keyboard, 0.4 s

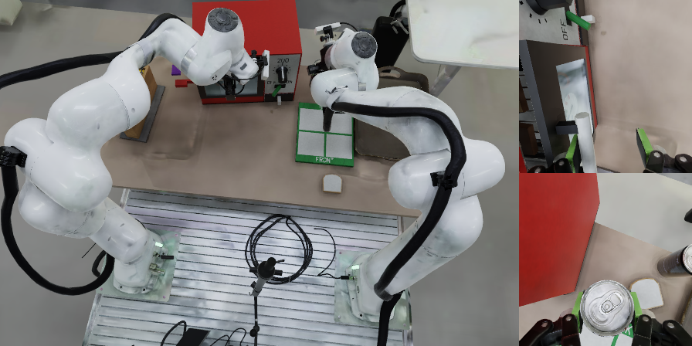R 230 1010 822, -15 87 47, 95 -1 31, 53. L -75 945 699, -1 98 20, 7 20 -98, 64. Camera 1170, 2 92 39, 100 -2 0

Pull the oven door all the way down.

R> d8 f13 w43 e2 x40 L> d2 f14 s28 i7 x1
